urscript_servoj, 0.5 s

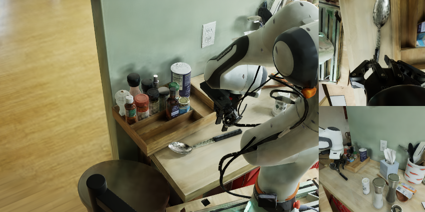R joints -5 -24 8 -169 23 142 63, 312 36 70, -3 17 -99, 98 18 0, 38. Camera -539 495 984, 73 -19 -66, -26 -97 -1
servoj([-0.0881, -0.4231, 0.1467, -2.9456, 0.3968, 2.4845, 1.0955])
rq_move(145)

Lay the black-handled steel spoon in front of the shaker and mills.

servoj([-0.0694, -0.4541, 0.1665, -2.9858, 0.4455, 2.5130, 1.1585])
rq_move(146)
